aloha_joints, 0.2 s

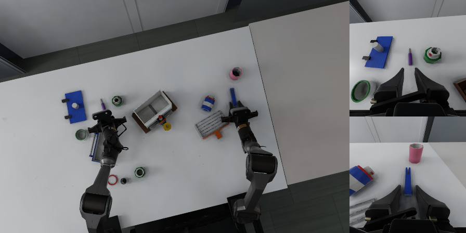R joints -14 122 -41 -19 -48 7, 447 -391 12, 87 -4 -50, -5 -100 0, 36. L joints -23 122 -78 64 25 -81, 519 197 53, 68 17 -72, 10 -99 -14, 29. Camera 237 -64 1499, 15 -3 -99, -22 -98 0
[-0.399, 2.129, -1.357, 1.114, 0.439, -1.416, 0.29, -0.249, 2.131, -0.712, -0.338, -0.832, 0.120, 0.36]

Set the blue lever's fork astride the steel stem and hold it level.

[-0.399, 2.130, -1.357, 1.114, 0.439, -1.416, 0.27, -0.246, 2.131, -0.712, -0.334, -0.832, 0.119, 0.29]
